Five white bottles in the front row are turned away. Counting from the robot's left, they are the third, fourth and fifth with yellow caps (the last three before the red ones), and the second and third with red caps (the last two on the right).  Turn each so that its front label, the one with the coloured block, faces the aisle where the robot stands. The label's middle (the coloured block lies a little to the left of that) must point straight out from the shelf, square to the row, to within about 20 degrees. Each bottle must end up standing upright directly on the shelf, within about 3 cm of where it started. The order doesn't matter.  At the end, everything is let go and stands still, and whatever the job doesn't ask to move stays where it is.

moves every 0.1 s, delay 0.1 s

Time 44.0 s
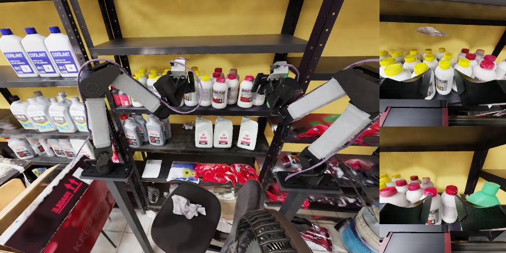C536 R583569444495464593600499505064 L496568449521470593598499478064

R521498501502505501500 L508504505500497501500
R523498503501506501500 L508504506500497501500
R525498504501507501500 L509505506
R525498504501508501500 L508505506
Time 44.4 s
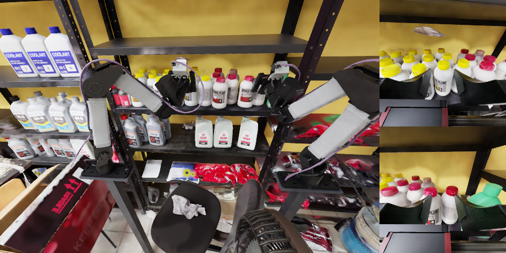C536 R583569445492464593600499508064 L497568449521469593598499478064

R523498503501508501500 L506505505
R522498502501509501500 L505505504
R521496501502508501500 L505506504
R520495500502508501500 L505506504
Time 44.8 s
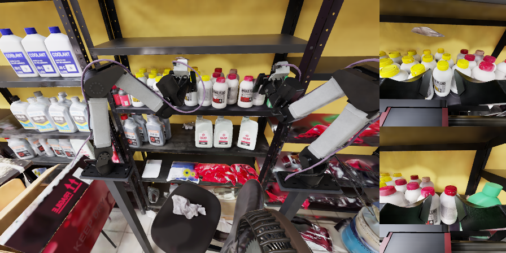C536 R584570446493465593600499507064 L498568450521469593598499478064

R520495500502508501500 L505505504
R516494499502507501500 L503505503
R512494498502506501500 L501503501
R508495498502504501500
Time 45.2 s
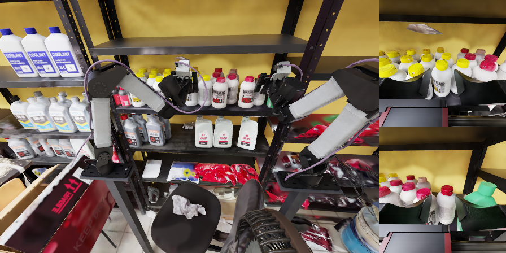C536 R588570446498465594600500502064 L499569451519470593598500480064

R503494497
R501494497
R501494497
R500494497
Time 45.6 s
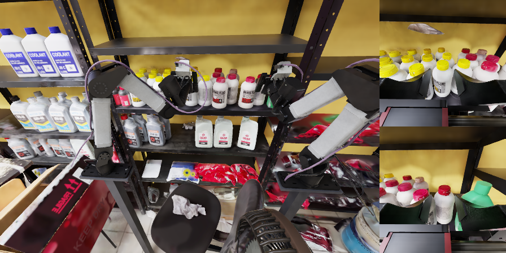C536 R589570446500465594600499500064 L498569451518470594598500481064

R500495498
R500496498
R500497498
R500498499
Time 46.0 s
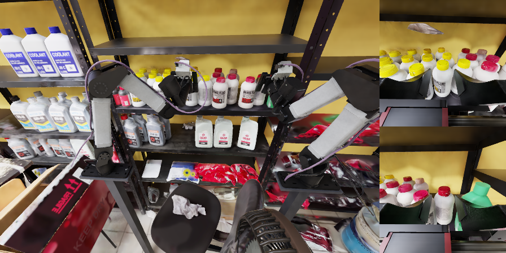C536 R589569446500463593600500500064 L499569451518470594598500481064

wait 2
R499502500
R499502500
R500502500
R500502500
R500502500
R500502500
R500502500
R501504496 L501498503
R501505491498501500500 L502496506
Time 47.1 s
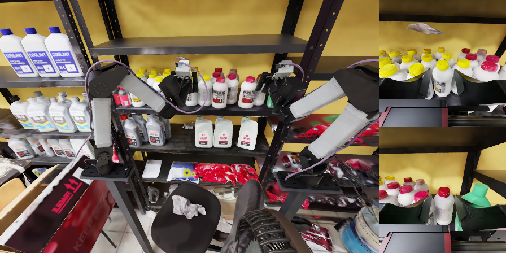C536 R589569445500463593600500500064 L499569451518470594598499481064

R501506481496502500500 L503496510500499500500
R501505474495504500500 L504500513
R495508467492505499500 L503504517499498502500
R491512464489506499500 L502507518498498503500
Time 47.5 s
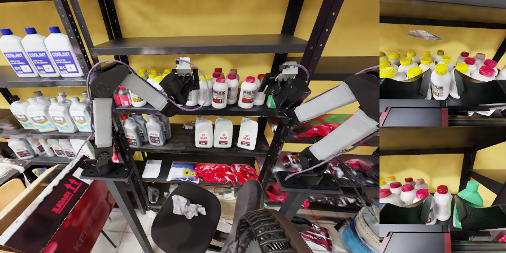C536 R589566435502463593600503499064 L500567454516468593598497482064

R481515470487506499500 L503506518498498503500
R474516478485507498500 L503505517499499503500
R480520490486507496500 L502506513499499503500
R479514505488507496500 L501507513499500503500
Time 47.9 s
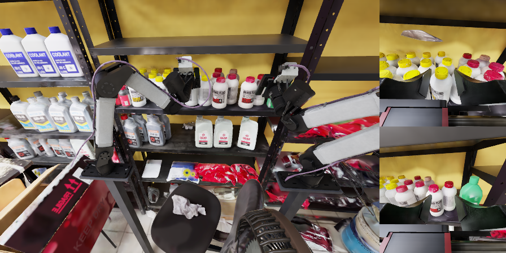C536 R581569427504471596600503497064 L501567458513468594599497485064

R475505517490506498500 L502507512499500503500
R474500517493503498500 L502506511
R477499518494502499500 L503507509499501503500
R482500521494502499500 L503508508499501503500
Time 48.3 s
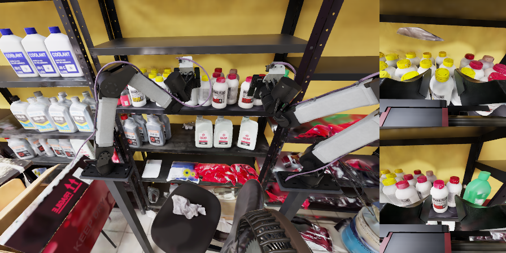C536 R575569431507476597600502493064 L501568460512468594599497486064

R484500522494501499500 L503507507499501503494
R488500519495500499500 L502506506499501503494
R493501512496500500500 L501505504499502502495
R494502510497500500500 L501504504
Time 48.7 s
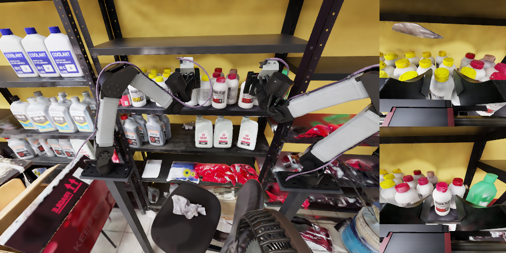C536 R573569435509479597600501491064 L501568461512469594599498487058

R493502508 L501504504
R493502507 L501504504
R493500507 L501503503
R493500506 L502503501499501502475
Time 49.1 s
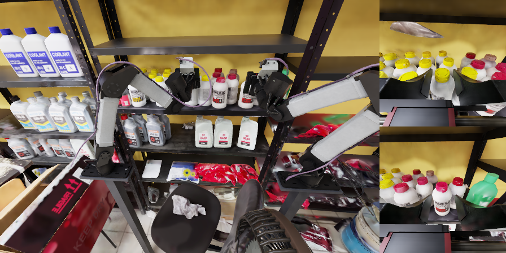C536 R572569436509480598600501491064 L501569462513469594599499486058

R495500505 L501502500499501501475
R497501503 L501500499500500500485
R498501501 L501500499500500500487
L501500499500500500487
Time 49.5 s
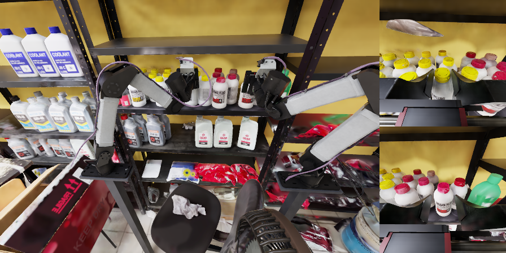C536 R571569437508482598600501492064 L501569462513469594599499486047

L501500499500500500487
L500488497503501497490
L499477495506502493490
L498464494508503490490
L496452492510503487490
L495440491511504486490
L493429489512504484490
L492430489512503485490
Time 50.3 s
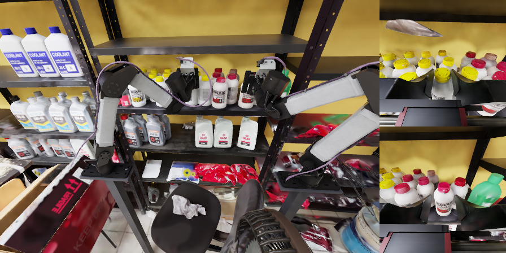C536 R571569437508482598600501492064 L502569462514471595599501485047

L490430488512502484490
L488433484512501483490
L487435480512501483490
L487438476511499484490
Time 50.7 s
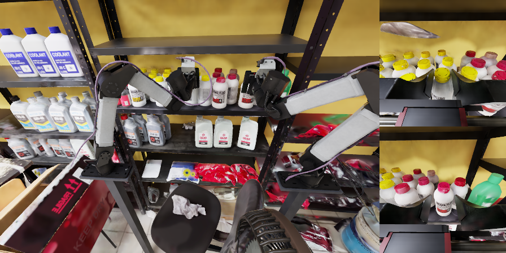C536 R571569437508482598600501492064 L502569462515472595599502485047

L486440472511498484490
L487443468510498484490
L488445467510498484490
L489447467510499484490
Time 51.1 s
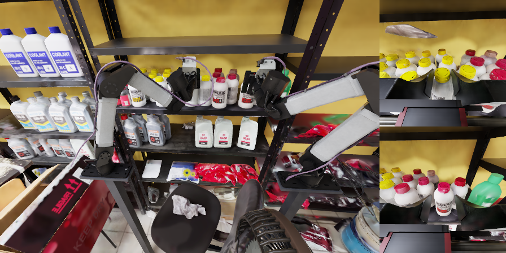C536 R571569437508482598600501492064 L502569459512473595599504488047

L490449468510499484490
L491450472510500484490
L491451476509501484490
L491464482508501486490
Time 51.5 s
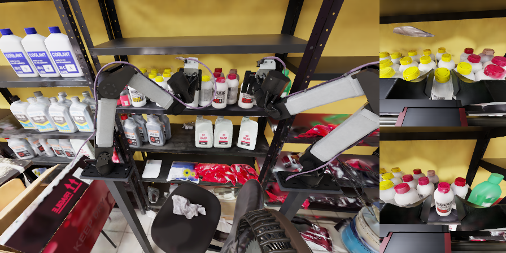C536 R571569437508482598600501492064 L503569454511473596599505490047

L491477486506500488490
L492477486506500488490
L493486488505500490490
L494494489504500492490
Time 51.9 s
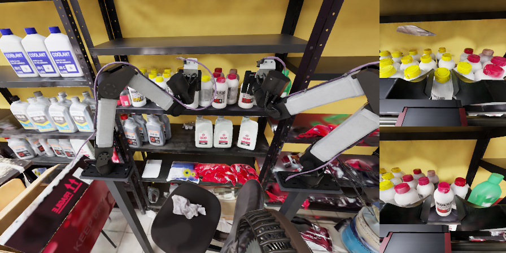C536 R571569437508482598600501492064 L502569453510472596599503491047

L495495490504500492490
L497501491503500494490
L498505492502500496490
L499509492501500497490
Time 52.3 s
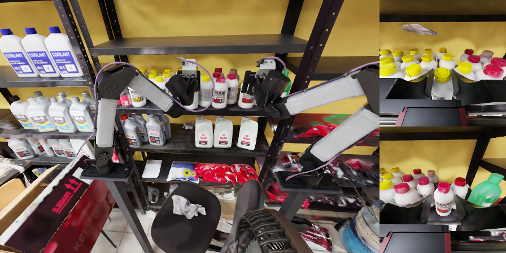C536 R571569437508482598600501492064 L501569453509470595600501491047

L500512493
L501513494
L502509494
L503506494
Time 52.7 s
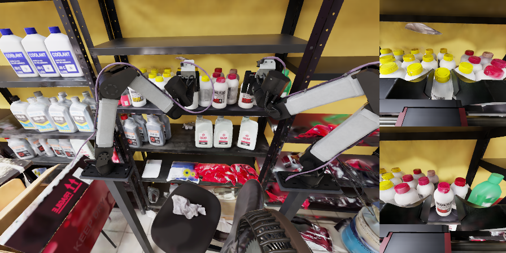C536 R571569437508482598600501492064 L500569453508469595600499491047

L503503494
L503501494
L503501494499500501518
L503501494499500501518
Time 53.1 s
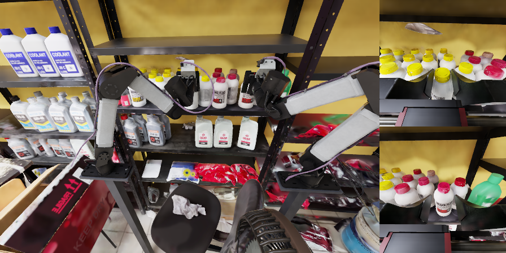C536 R571569437508482598600501492064 L500569453508469595600499491050

L503501494499500501514
L501500495
L500499495
L500499496
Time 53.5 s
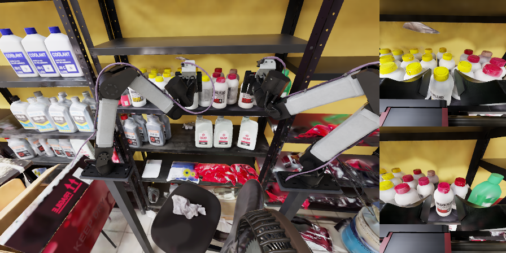C536 R571569437508482598600501492064 L502570452509470595600500490064

L498499497
L497499499
L496499500
L497499500
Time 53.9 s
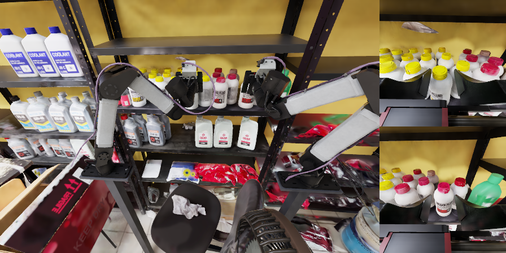C536 R571569437508482598600501492064 L502570451509470595600499490064

L497499500
L498498500
L499498500
L499498500
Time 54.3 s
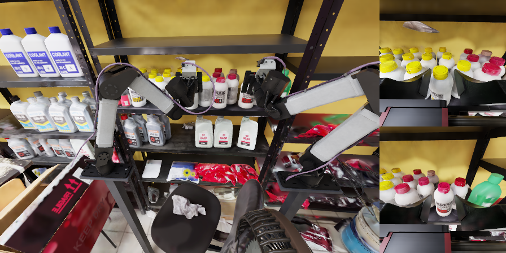C536 R571569437508482598600501492064 L501570451508470595600500491064

L499498500
L499498500
L499498500
L499498500
L499498500
L499498500
R500497505 L501496501501506499506
R500494509501499500500 L504494502501511500506
R500494515502499499500 L505494503501519500500
R500497519503498499500 L507497505501525500500
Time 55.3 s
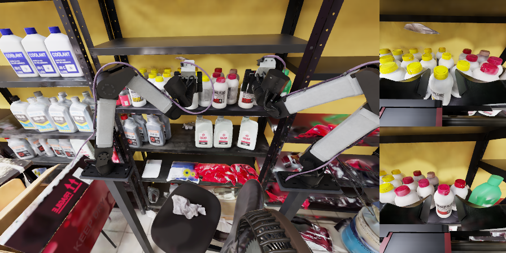C536 R572568440510480598599501490064 L501568451517469594598499482069

R499499522503497499500 L507502505501528501500
R498497522504497499500 L512506501501531501500
R498496520504497500500 L515508497500533501488
R497496517504497500500 L514508495500533501488
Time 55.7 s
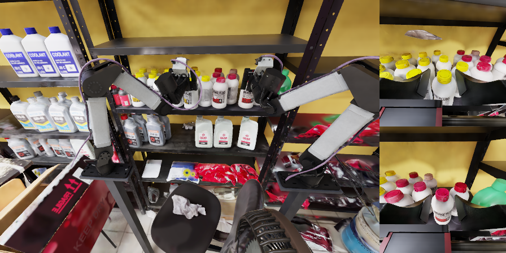C536 R573569447510479597599500489064 L500568452536468588593501463066

R498499513503497500500 L510507497499528500493
R498500510503497500500 L507506498499522500500
R497500506502497500500 L507506497499515500500
R497498503502498500500 L506506497499510500500
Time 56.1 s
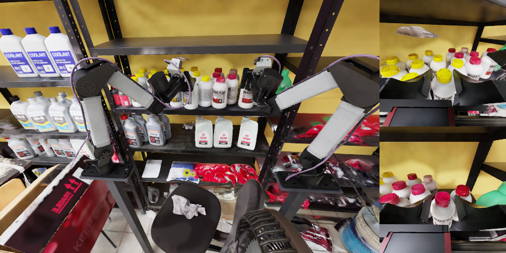C536 R573570450510478597599500490064 L500569452553469579583502445058

R497496501 L505504497499507499500
R498497501 L502503498499505499500
R498498501 L500504500498503499500
R498499501 L499503501
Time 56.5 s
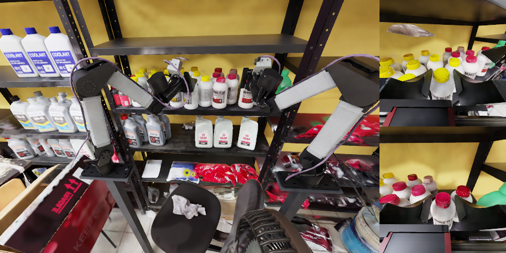C536 R573569450509477597600500490064 L502569451557469576581501441058

R498499500 L499502501
hold
hold
hold
